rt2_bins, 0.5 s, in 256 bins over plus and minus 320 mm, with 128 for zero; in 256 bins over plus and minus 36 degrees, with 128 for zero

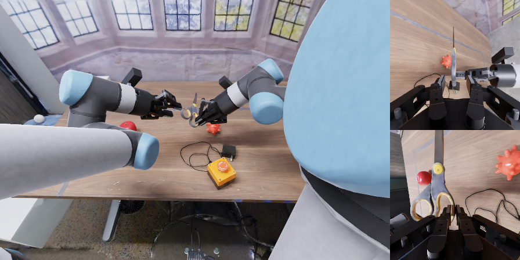R 528 1 156, 6 70 -72, -4 -71 -70, 9. L 502 94 231, 44 -65 -61, -6 -71 71, 40. Camera 41 8 630, 68 2 -73, 1 -100 -2

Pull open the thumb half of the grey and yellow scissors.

0 128 128 128 128 128 128 255 128 128 128 128 128 128 136
